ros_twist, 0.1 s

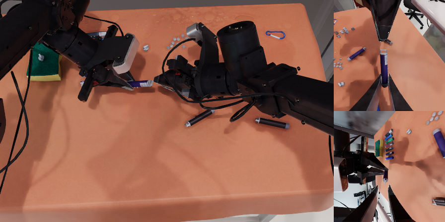R 360 -18 122, 28 79 -55, 1 -57 -82, 17. L 387 53 78, -26 -68 -69, -94 34 2, 12. Camera -31 -9 850, 42 -2 -91, -4 -100 0

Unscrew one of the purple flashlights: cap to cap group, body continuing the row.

right_twist: {linear: {x: 0.014, y: 0.029, z: -0.033}, angular: {x: 0.17, y: 0.48, z: -0.32}}
right_gripper: {position: 0.017}
left_twist: {linear: {x: 0.000, y: 0.000, z: 0.000}, angular: {x: 0.00, y: 0.00, z: 0.00}}
left_gripper: {position: 0.000}
